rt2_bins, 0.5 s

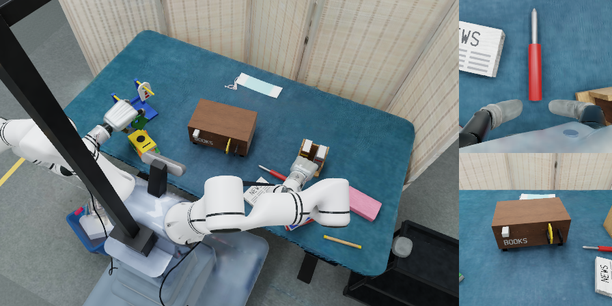R 390 -310 52, 4 33 -94, 99 -12 0, 29, tips -2 94 123, -15 119 150, -15 87 76, -34 79 72, -51 80 66. L 307 287 144, 45 -20 -87, 84 -25 49, 53, tips 4 85 132, 20 132 151, 21 87 84, 37 78 73, 54 80 67. Camera -237 -341 1155, 48 22 -85, 42 -91 1

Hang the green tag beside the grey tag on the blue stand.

0 128 128 128 128 128 128 169 128 128 128 128 128 128 128 128 128 128 128 128 128 128 128 137 139 136 119 144 116 254 128 128 128 128 128 128 128 128 128 128 128 128 128 128 128
